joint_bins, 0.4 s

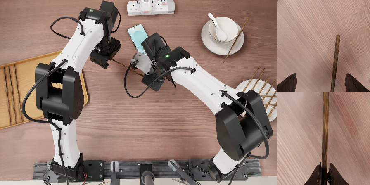R joints 33 105 75 -45 -8 -26, 318 -17 85, 15 25 -96, 85 -52 0, 5. L joints -18 124 105 -73 0 -74, 398 139 83, -4 1 -100, 86 -51 -3, 58. Camera 16 18 889, 30 1 -95, -1 -100 -1

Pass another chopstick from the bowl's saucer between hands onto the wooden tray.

128 129 130 126 129 129 0 128 128 128 128 128 128 152
